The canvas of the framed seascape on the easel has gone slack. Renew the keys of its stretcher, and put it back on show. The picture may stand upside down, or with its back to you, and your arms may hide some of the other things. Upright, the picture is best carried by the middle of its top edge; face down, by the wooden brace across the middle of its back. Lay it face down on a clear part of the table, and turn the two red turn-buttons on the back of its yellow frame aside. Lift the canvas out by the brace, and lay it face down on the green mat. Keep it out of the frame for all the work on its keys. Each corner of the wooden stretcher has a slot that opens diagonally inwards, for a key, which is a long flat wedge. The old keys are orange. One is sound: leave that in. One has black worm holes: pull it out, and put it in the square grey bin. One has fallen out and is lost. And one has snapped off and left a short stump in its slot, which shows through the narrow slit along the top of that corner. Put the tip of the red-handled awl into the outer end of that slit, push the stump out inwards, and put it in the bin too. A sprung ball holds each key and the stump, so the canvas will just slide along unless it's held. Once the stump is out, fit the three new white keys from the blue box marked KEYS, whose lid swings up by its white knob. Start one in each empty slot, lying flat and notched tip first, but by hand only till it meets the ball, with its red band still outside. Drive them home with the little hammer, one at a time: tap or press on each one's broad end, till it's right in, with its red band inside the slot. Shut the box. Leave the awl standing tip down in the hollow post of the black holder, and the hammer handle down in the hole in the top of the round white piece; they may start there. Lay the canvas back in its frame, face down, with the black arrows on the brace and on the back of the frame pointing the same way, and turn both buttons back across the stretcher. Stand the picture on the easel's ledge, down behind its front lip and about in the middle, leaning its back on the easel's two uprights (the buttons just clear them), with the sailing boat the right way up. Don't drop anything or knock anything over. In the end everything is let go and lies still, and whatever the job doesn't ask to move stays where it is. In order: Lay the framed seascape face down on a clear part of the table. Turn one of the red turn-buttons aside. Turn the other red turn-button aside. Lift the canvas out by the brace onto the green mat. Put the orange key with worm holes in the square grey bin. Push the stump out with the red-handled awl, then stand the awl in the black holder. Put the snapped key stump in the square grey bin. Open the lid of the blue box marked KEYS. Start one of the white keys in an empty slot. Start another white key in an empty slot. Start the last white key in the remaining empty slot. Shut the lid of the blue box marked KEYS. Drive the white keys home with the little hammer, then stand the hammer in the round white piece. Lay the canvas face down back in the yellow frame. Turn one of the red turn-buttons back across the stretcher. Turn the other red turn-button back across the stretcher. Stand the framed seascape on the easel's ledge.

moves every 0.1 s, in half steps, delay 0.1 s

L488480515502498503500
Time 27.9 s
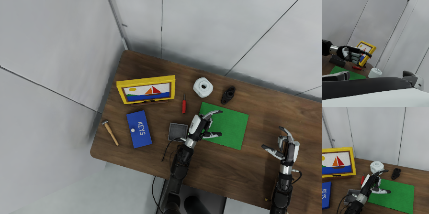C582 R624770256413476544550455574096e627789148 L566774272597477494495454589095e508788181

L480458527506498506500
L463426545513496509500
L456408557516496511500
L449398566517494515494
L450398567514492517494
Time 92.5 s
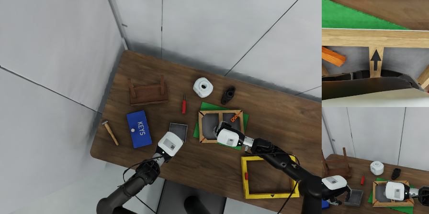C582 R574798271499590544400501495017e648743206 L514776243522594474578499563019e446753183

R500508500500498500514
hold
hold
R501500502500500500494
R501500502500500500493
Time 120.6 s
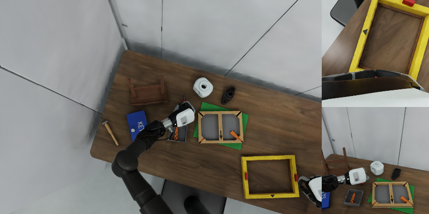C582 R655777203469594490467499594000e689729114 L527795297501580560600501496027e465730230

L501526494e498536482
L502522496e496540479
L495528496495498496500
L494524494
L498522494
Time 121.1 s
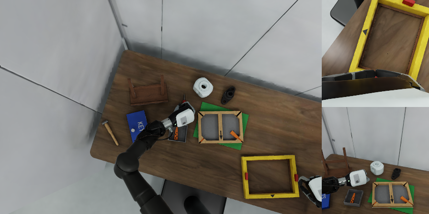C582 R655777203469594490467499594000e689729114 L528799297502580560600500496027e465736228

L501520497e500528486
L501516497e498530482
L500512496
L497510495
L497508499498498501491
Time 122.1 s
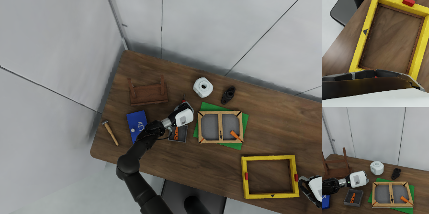C582 R655777203469594490467499594000e689729114 L528801297502581559600501496016e466741226

L500506500498498497489
L498510497497498499489
L500508496497500499489
L498506497
L500506496
L501504494
L501504494
L500504496
L498504497
L498506497
L499504498
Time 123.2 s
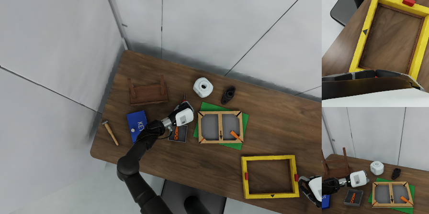C582 R655777203469594490467499594000e688729115 L528801298502581559600500496015e465743224

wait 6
R485504517 L499480498
R469506537498500501500 L496458500
R453506556499496503500 L496450498501502502490
R446504568502494503500e483590582 L493450500502500503490
R447502569504494502500e475592583 L496456493499502503490
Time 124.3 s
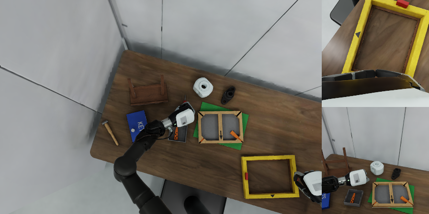C582 R650778209469594488466501594000e688737123 L528797296503582558600500494015e463739224

R444504569503496505500 L498460478495508503490e472472489
R444504569503496505500 L499460465493512504490e470468486
R446504568 L497460459493514504490
R463502545e464554559 L494476473496510505490
R461502544499496503500e458556557 L495474470496512505490
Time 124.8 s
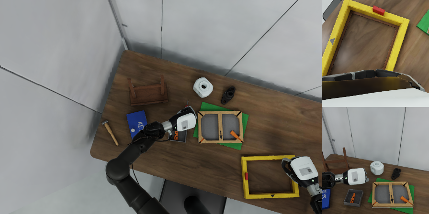C582 R638780223468594488464500593000e682753142 L529789288507585552599502485015e457732222

R455506552500496504500 L503470456493516504490
R447508565500496504500 L504464440489520505490
R463504543 L501472464495512503490
R463504543 L500476467495514503490
R461508551500496500500e459524559 L503480453490518504490
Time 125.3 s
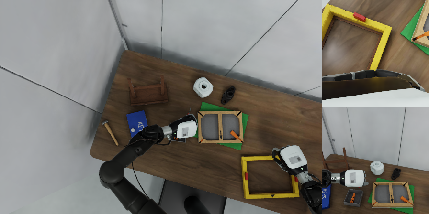C582 R630782234466593487462499592000e673762156 L530784277510589545596503473015e453725221

R447510562e449528568 L504476443489522505490
R459506540 L503480467495512503490
R461504539499496503500 L503486467497512502490
R460508549498496501500 L503490453493516504490e499464506
R452510562498496501500 L504492440490522506490e501458509
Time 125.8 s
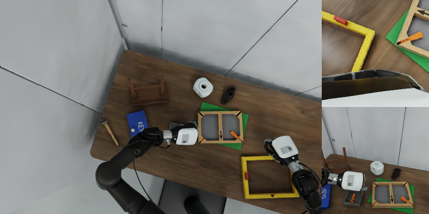C582 R621784245466593486460499592000e666765167 L531781266513592536591503459015e451720220

R462504541 L502488466496514505490
R462504541501496502500 L504490469495514503490
R460506552 L504496455492518505490
R450510563499496503500 L506502442489522505490
R461506539 L505498463494514502490e509472513
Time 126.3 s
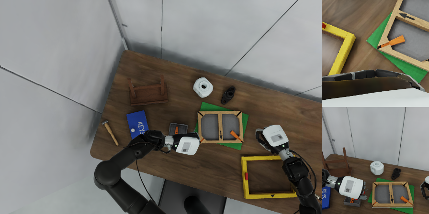C582 R612786256465592485459499591000e658766178 L533781254514596526584503446015e451715221

R464506540e460502538 L505504466495512503490e512472516
R459508550500496500500e451500543 L507506460494516506490
R446510561 L512506448493520504490
R462502541 L507504467494512502490
R464504540498496501500 L507508477496508500490e516486518
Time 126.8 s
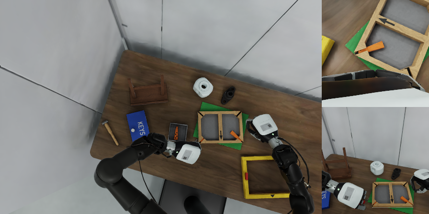C582 R603788267464592484456499590000e648765188 L533783243513598518576502435015e453711224

R459508550 L504512481498508501490e520484520
R449510561498496501500 L506514480497512502490
R460502538 L505506490498508501490
R468502535 L506510498
R470506538500496500500 L501516502
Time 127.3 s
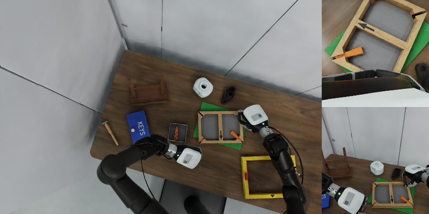C582 R594789277463591482454499589000e639762197 L534786238513598513572500430015e456710227

R471508540 L503518501e517496515
R467504530 L502516499e518494517
R475502523 L501510502
R484502515 L504504507
R487502513 L504500507
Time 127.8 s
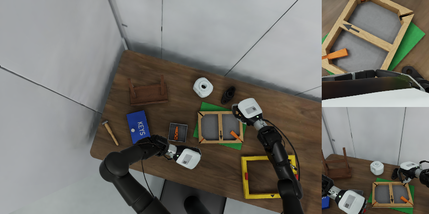C582 R589790285463591481453499588000e633758202 L534790237512598513572500430015e458711229

R489504512500498500500 L502498503
R487502513 L502498503
R487502513 L502498503e511488510
R487502513 L500498504e512486511
R486502511 L502496503
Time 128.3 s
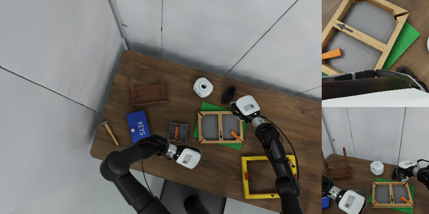C582 R587791288462591481453499588000e631756204 L534790237513598513572500430015e459710230

R490502506 L504496507
R492500503 L503496505
R496500500 L503496505
L503496505
L502498503
L502498503
L502498503
L502498503
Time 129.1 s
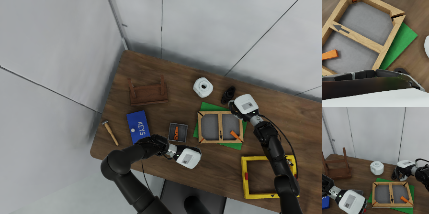C582 R585791289463591481452499588000e629755206 L534790237513598513571500430015e460709230

L502498503
L502498503
L502498503
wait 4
R500516500
R500530500
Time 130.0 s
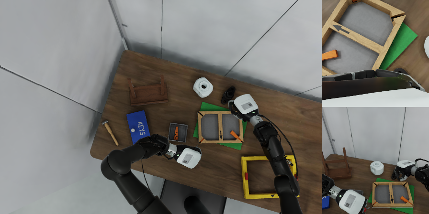C582 R585791289463591481452498588000e629755206 L534790238513598514572500430015e460709231

R501532497
R502532492494500499500
R503528493
R501520494
R503518493497500499500
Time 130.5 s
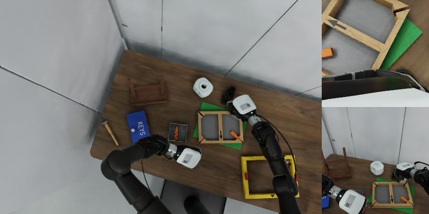C582 R585796289463591480452500588000e628756205 L534790238513598514572500430015e460709231

R506518491494500499500
R508520490
R510524489494502499500
R510524486494502499500
R509524487494502499500
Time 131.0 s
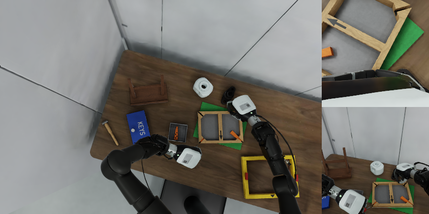C582 R585797289463591480451499587000e628756205 L534790238513598514572500430015e460709231

R509524487492502498500
R509524487492502498500
R509524487492502498500
R509524487493502497500
R509524487493502497500
R509524487492502498500
R509524487492502498500
R509524487493502497500
R509524487493502497500
R509524487492502498500
R509524487493502497500
R509524487493502497500
R509524487493502500500 L503514501
R509524487493502500500 L504526502501500497490
R510524486493502497500 L508524505
R510524489493502497500 L508516505
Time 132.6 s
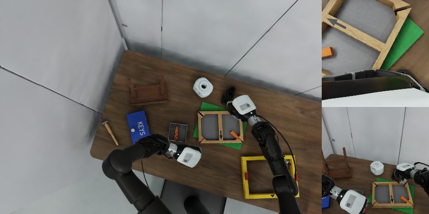C582 R585797289463591480451499587000e628756205 L535792239514598514572500430015e461711231

R509524487493502500500 L513508509
R509522487493502500500 L514504510
R509524487493502497500 L518502513
R509524487493502497500 L519500514
R509524487494502499500 L518500517
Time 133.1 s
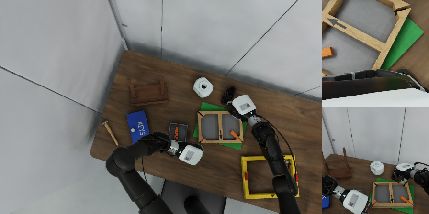C582 R585797289463591480451499587000e628756205 L538793241514598514572499431015e464713233

R509524487493502497500 L518500517
R509524487492502498500 L518500517496500505490
R509524487492502498500 L519496519493500507490
R509524487492502498500 L520492520487502513490e549472533
R509524487493502497500 L518488521482502521490e565462539
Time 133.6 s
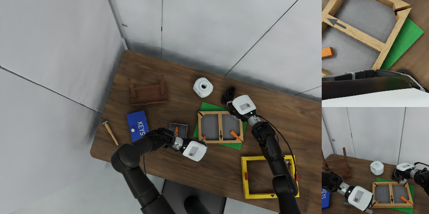C582 R585797289463591480451499587000e628756205 L541793245511599509573498431015e469712237

R510524486493502497500 L520486520486504519490
R509524487494502499500 L519488519491504515490
R509524487492502498500 L514492515493504512490e553474523
R509524487492502498500 L513498513497502507490e549476521
R509524487492502498500 L511500514
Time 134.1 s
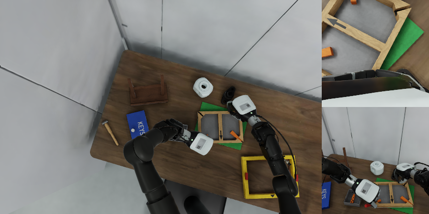C582 R585797289463591481451499587000e628756205 L545791248499600497573498431015e480707243

R509524487494502499500 L512500511
R509524487493502497500 L510500508
R509524487492502498500 L505500504e527490509
R509524487492502498500 Le521490508
R509524487492502498500
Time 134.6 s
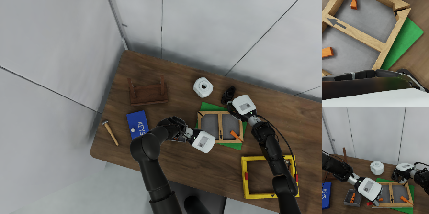C582 R585797289463591480451499587000e628756205 L547791250499600497573499431015e486704245

R509524487494502499500
R509524487494502499500
R509524487493502497500
R509524487492502498500
R509524487492502498500
R509524487492502498500
R510524486493502497500
R509524487493502497500
R509524487493502497500
R509524487492502498500
R504504495497502499500 L496482498
R498486501500500500500 L492462495
R500466500 L493444497500498500490
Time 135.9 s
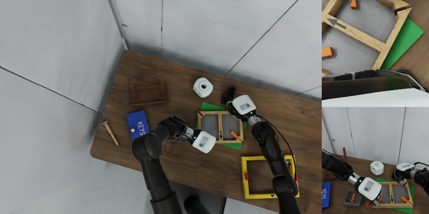C582 R585797289464591480451500587000e628756205 L547790250499600498572499430015e487702245

R502450499 L496438505498494501490
R516450495 L501456513492482498490e497460495
R532464487503504501500 L506474520488472496490e498480497
R554478473502508499500 L503490519489472498490
R567488460500508500500 L505494518487472499490
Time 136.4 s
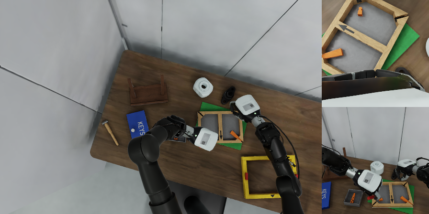C582 R588788287465592481451499587000e632755205 L548779252502599490580492441015e485695244

R562494463500506500500 L502498515489476498490
R563494462500506500500 L503500512489478498490
R564490459498506501500 L502500515487476499490
R565490456498508501500 L504498514487478499490
R571490459499508498500 L505498516487478499490
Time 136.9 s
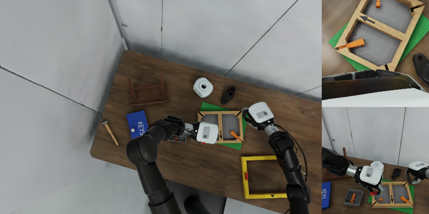C582 R602785279466592483455499589000e644759197 L551777257508598482590485460015e483695244

R569490456499508498500 L506500517485476498490
R567488457500506500500 L508498516486476497490
R569488456500506500500 L508500516487476499490
R571490455501508497500 L511498517487476499490
R569490456501508497500 L512498516487478499490
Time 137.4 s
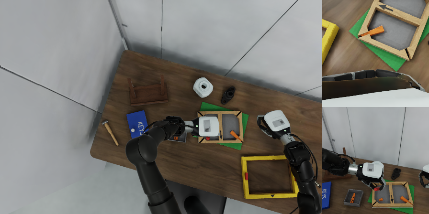C582 R617782270466593486459499591000e655760188 L554776261516595473596478482015e483696244

R566490455500506500500 L514498517486478497490
R571490455499506498500 L513498520485478498490
R572490456499508498500e556484450 L511498521486480500490
R569488456499506498500e555480448 L515498524485478498490
R571488455501508497500 L519496526485476498490
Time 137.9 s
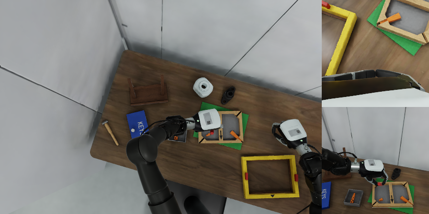C582 R632779260467594488463499593000e666759177 L557774267526590466597474504015e484697244

R562490460501506497500 L517496523487480499490
R549492466 L520496528485478498490
R541492471499504498500 L525494536482472497490
R524496482 L531494544479468497490e507518503
R511498491 L532494543479470497490e507522503
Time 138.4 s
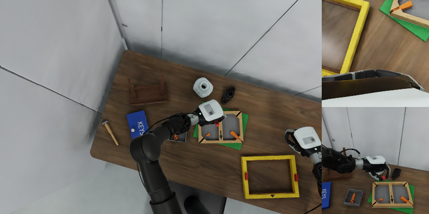C582 R644776253469594490467499594000e674756168 L562772276537584460591474531015e486698245

R501502494e510490494 L535494547478468495490
R500502496e510490494 L533500548476468496490
R502502496 L537498550476470496490
L541498552476472499490
L543500556476472499490e535530511
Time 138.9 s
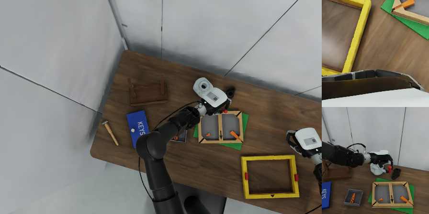C582 R645777252469594489467500595000e675754167 L570770289553573458577479561015e492701247

L545502559477472498490e540536510
L545500559475472495490
L538508552477476498490
L532508539483482499490
L529506531486486500490
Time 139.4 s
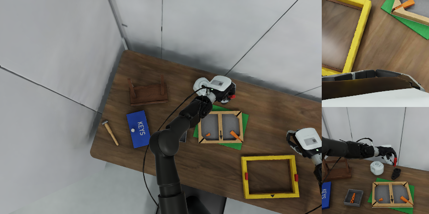C582 R645777252469594489468500595000e676754167 L579769303565564458560491580015e502706249

L523508525487490499490
L518508521490492499490
L514510517491492501490
L509508511493494500490
L507512503
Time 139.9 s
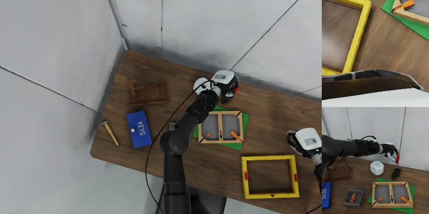C582 R645776252468594489468500595000e676754167 L583769310569560460552497585015e510710250

L504518500496498500490
L504522500
L504522500494500499490
L503520498
L501514497
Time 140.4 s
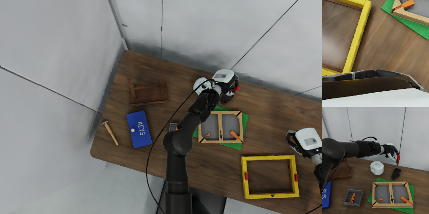C582 R645776252468594489468500595000e676754167 L584772312569560460551499586015e513712250

L501508494
L501504494
L501504494
L501504494
L501504494
L501504494
hold
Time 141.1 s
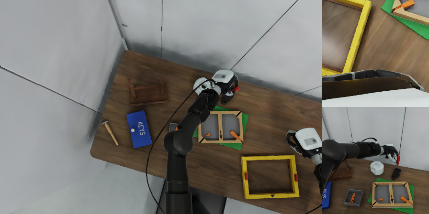C582 R645776252468594489468500595000e676754167 L584773311569559459551500586015e514714250

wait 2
L501514497495498496490
L501528494492500491490
L500544493493500493490
L498548497
L499536498
